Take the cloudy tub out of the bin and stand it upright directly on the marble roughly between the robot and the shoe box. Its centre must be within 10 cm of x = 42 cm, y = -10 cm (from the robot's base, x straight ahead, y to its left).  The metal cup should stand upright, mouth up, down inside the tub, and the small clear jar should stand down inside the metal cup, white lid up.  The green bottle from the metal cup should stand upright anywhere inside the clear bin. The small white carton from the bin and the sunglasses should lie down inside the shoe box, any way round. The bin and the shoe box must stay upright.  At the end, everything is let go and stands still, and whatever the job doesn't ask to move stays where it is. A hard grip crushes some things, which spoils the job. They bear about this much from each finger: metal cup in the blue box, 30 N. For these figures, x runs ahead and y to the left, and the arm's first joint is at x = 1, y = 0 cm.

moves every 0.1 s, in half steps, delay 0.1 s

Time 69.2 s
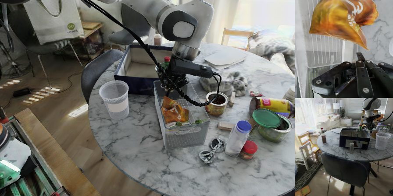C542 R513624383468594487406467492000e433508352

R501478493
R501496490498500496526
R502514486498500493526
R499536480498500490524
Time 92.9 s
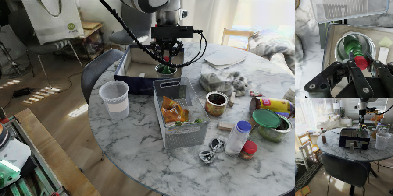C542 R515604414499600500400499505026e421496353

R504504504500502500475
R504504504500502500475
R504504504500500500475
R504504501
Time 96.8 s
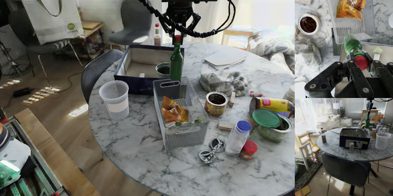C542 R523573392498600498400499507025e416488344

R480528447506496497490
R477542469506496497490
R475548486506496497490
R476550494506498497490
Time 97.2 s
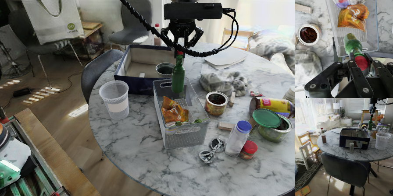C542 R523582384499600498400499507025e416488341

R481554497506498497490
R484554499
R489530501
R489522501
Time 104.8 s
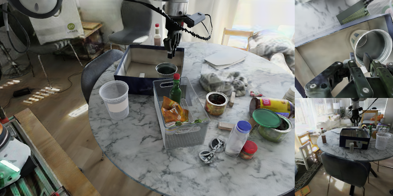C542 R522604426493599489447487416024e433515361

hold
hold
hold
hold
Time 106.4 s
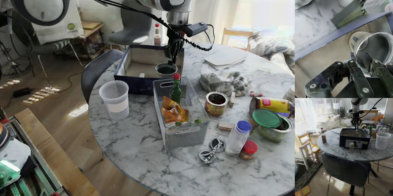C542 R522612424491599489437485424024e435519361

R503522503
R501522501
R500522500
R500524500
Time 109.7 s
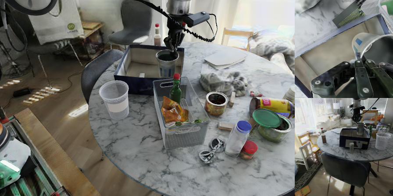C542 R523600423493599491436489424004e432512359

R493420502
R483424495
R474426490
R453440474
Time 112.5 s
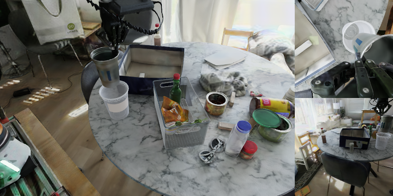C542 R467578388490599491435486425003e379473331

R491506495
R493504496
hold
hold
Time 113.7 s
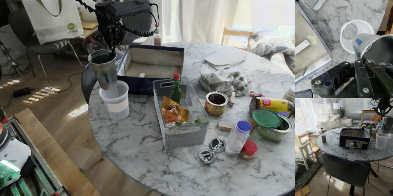C542 R464579387491599491436487425003e377473330

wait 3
R510514501
R517530499
R523552499
R524568497
R517586496
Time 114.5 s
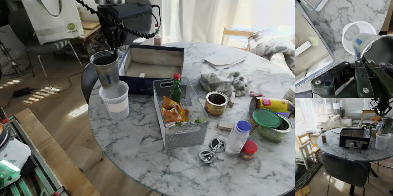C542 R466582388492599492435488425003e379473331

R510594495
R504596493
R502588491
R500570492
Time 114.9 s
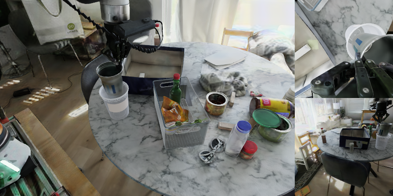C542 R468594388491599492435488425003e385474334

R500558492
R501548493
R501538493
R498536493
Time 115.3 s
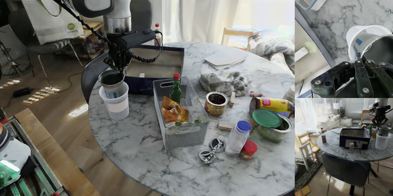C542 R468601388490599492436488424003e389475335

R498534493
R498532493494500497497
R498532493494502497497
R498532493
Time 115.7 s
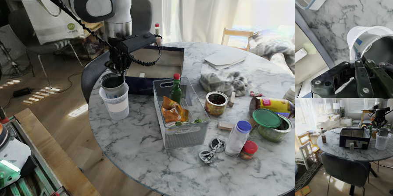C542 R468605388491599492436488424003e391475336

R497532494
R497530494
R497524494497502497514
R498518496497502497511
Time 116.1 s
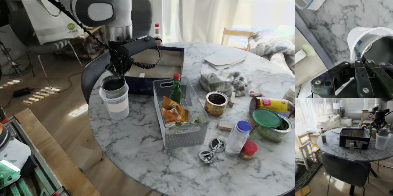C542 R468608388491599492436488424003e392476337

R497514494494502497511
R497512494
R497512494
R496512496
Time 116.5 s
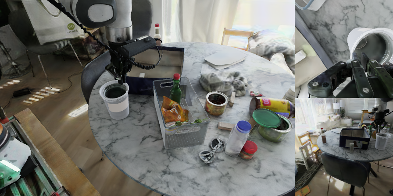C542 R468608387491599492436488424014e393476337

R496510496
R496508499
R496508499
R496508499
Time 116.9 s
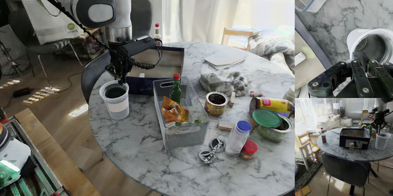C542 R469608387492599490436488425014e393476337

R496508499
R496508499
R494508497
R494508497
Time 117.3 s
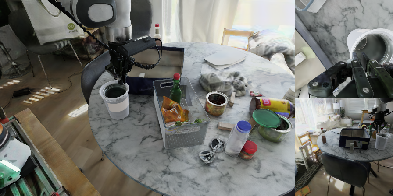C542 R469608387493599490435488425014e393476337

R494508497
R494508497
R494508497
R494508497
R494508497
R494508497
R494508497
R494508497
R494508497
R494508497
R494508497
R496486499
R494464500
R486444533501496501538
R479424565504492501538
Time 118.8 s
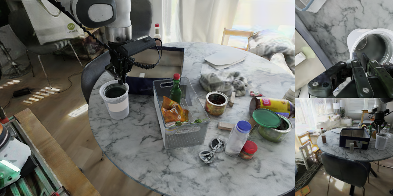C542 R468608388493599490436487424015e393476337

R475428590506488500536
R473440605507486498526
R473458605508486500516
R480468576507490501507
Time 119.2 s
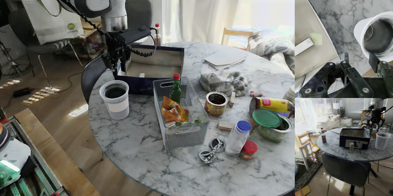C542 R465603399495599491441490420049e391476338

R487478577506490503500
R489482584507490501500
R488484600507488501500
R493484585507490501500
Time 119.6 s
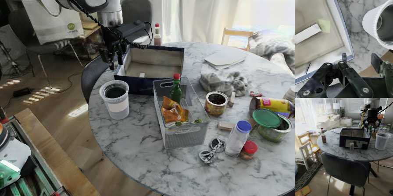C542 R461603409496600492446491416053e392477341

R494484589507488498500
R497484592507488498500
R495484601508486497500
R500484584506488497500
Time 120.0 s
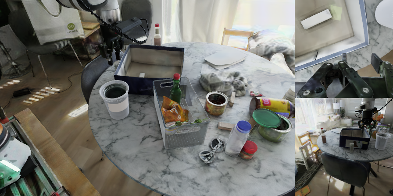C542 R457604421496600494452493413053e395478345

R500484586506488497500
R500484592507488495500
R498484601507486495500
R501482585507488495500
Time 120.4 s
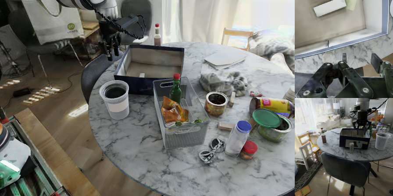C542 R454605432497600496458495410053e398481349

R502490578506490497500
R506496568506492497500
R507498563506492497500
R509498559506494497500
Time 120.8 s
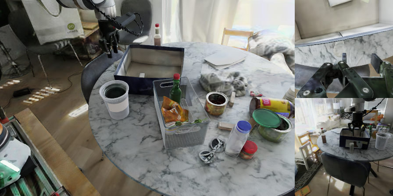C542 R452607442499600497463497407053e400483353

R511492548504496498500
R513492536
R514490529
R515492525
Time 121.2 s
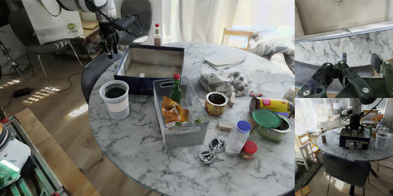C542 R451610446499600498465497406053e403486356

R514492523
R514492523
R515492522
R515488522
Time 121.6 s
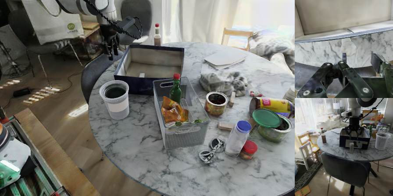C542 R451613447498600498465497406053e404487357

R515482519
R516478518
R516474518
R516472518
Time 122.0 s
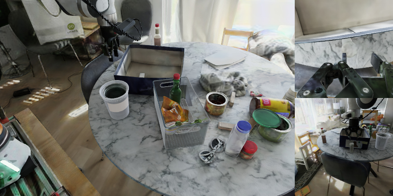C542 R451615447498600498465497406053e405488358

R516472518
R516472518
R515476513
R507482507
R501490499
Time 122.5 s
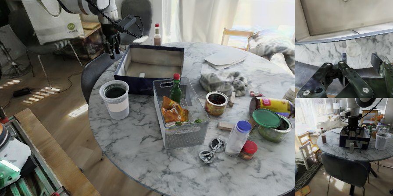C542 R453612450500600500465500406053e405488358

R497496494
R497498492
R498498493
R500496494
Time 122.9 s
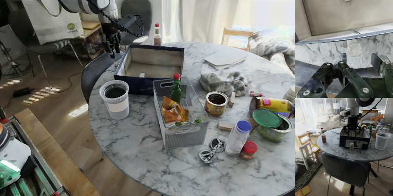C542 R453612450500600500465500406053e405488358

R498496496
R500496497
R500498497
R500498497
hold
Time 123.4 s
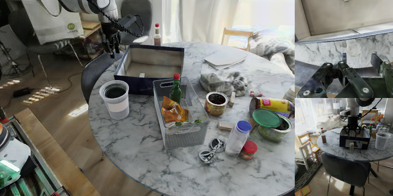C542 R453612450499600499465499406053e405488358

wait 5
R499516499
R500530500
R500546503
R502554507
R505556513
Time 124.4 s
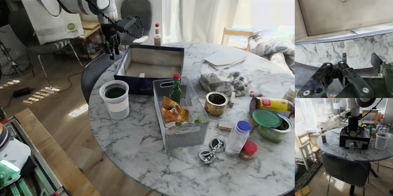C542 R452614448499600498465498406053e406488358

R505554515
R506548517
R508542515
R511534515
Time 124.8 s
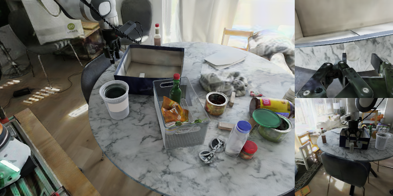C542 R452619448499600497465497406053e408490360

R511532515
R508532515
R508534515
R508530515
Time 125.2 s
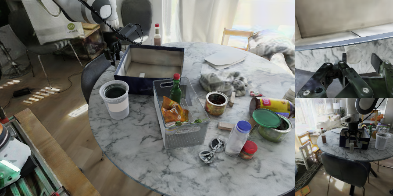C542 R452622448499600498465497406053e409491361

R508526515
R508520515
R508518515
R506516514
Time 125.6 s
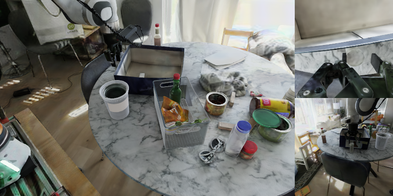C542 R452624449499600498465498406053e410492361

R503510511501500499460
R503504508501500499460
R503500506501500499460
R503498503500500500460
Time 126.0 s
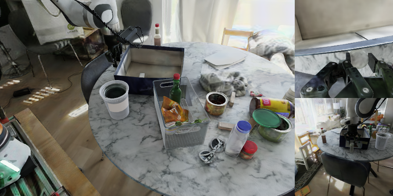C542 R452626450500600499465499406038e410493362

R501498501500500500464
R500498500500500500464
R499498499500500500464
hold
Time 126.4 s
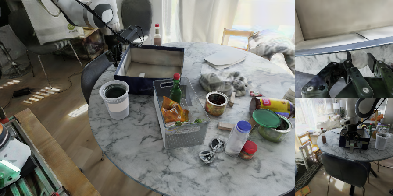C542 R453625451500600500465500406036e410493362

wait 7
R499478499
R499456499
R499418499
R496384496
R493362493
R492352490
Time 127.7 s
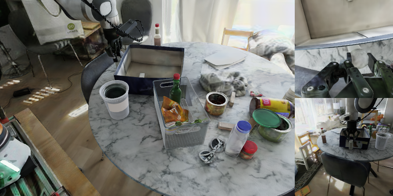C542 R454616452502600500465501406036e407490360

R491354483
R492358479499498507490
R496378448499504507490
R499396418499512507490
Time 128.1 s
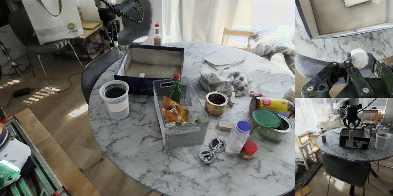C542 R454595451503600500463501407036e400484354

R501432398500518506490
R499464385500522506490
R496488380500526506490
R490498404500520506490
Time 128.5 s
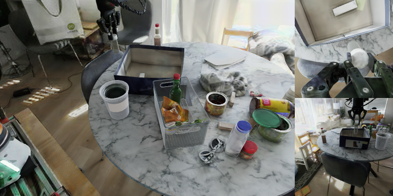C542 R457584440502600499453500412036e393478346

R491500408502522504490
R494498408503524503490
R498498401504528501490
R497498419506524500490
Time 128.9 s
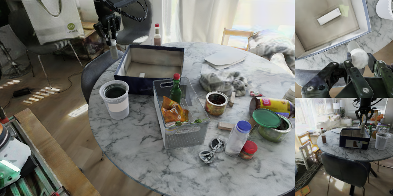C542 R457585426500600497444498417036e387476341

R497496417506524500490
R496498412504526498490
R498498404504530498490
R498498422506524500490
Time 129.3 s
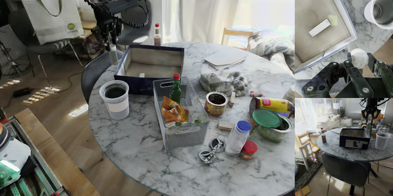C542 R459585414500600497434498425036e382474336

R497498419506524500490
R499498415506526500490
R500498405504530498490
R499498424504524498490
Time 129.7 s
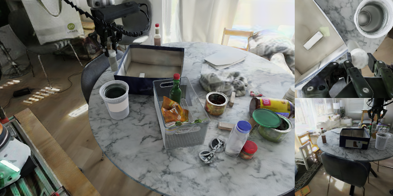C542 R460585402500600498425498434036e376473332

R496498427506524500490
R495498434506522500490
R497498435506522500490
R497498441504520498490
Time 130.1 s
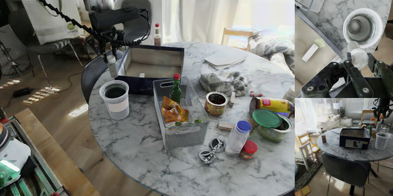C542 R461585390499600497418498443036e372472328

R496498451504516498490
R494500468504512498490
R494502473506510500490
R496502478506510500490
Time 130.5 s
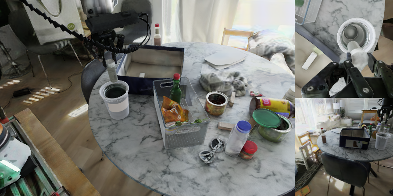C542 R461585384500600497414498449036e369472326

R497504476506510500490
R497504476504508498490
R497502476504508498490
R496502478504508498490
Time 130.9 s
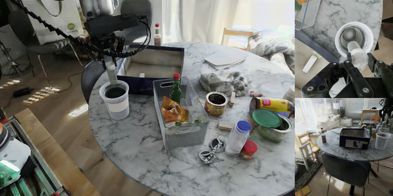C542 R462586382499600498413498451036e368472326

R496500480504508498490
R496500486504506498490
R497500492
R497500494
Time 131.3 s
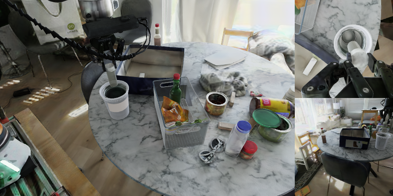C542 R462586380500600498412499453036e367472325

R497500494
R497500494
R496498496
R494498497
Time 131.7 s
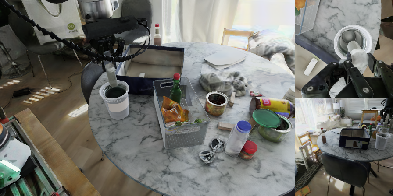C542 R462586379500600499411499455036e367472325

hold
hold
hold
hold
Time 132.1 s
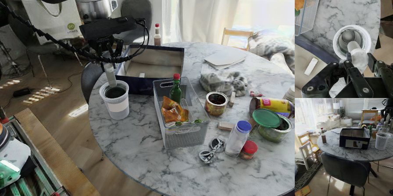C542 R461586379500600500410500455036e365472325

hold
hold
hold
hold
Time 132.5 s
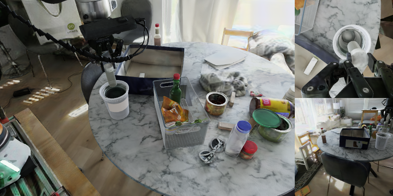C542 R461586379500600500411500455036e365472325

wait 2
R504520501
R506540503
R507564504
R507582507
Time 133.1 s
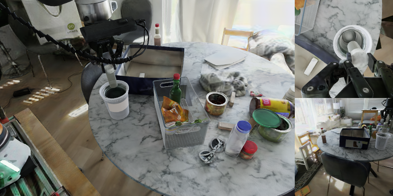C542 R461588379501600500411501454036e366472325

R506590505
R506594505
R506594503
R506590503
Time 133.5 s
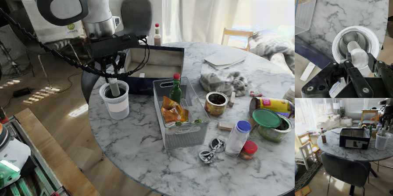C542 R462600379501600500411501454036e373472328

R504566501
R504558501
R504552501
R506548500
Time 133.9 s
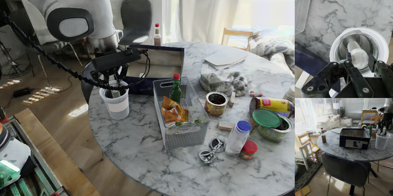C542 R462610380500600501411500455036e381473331

R504538498
R503534497
R504530498
R503528497
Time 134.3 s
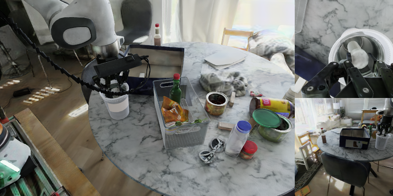C542 R462615380500600501411500454036e385474333

R503524497
R503524497
R503524497
R501524499
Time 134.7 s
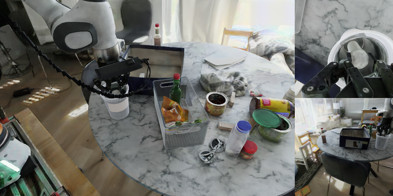C542 R462618380500600501411500454036e388474334

R501524499
R501520499497500500514
R501514499497502500506
R501510499496502499506
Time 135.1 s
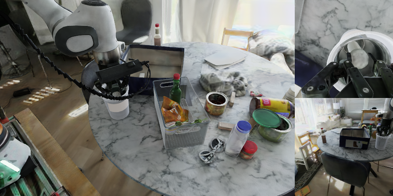C542 R462620380500600501411500454039e389475335

R501508499
R501506499
R501508499
R501506499
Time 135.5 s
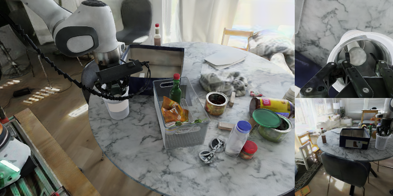C542 R462620379500600501411500454042e390475335

R500506500
R499506501
R499506501
R499506501
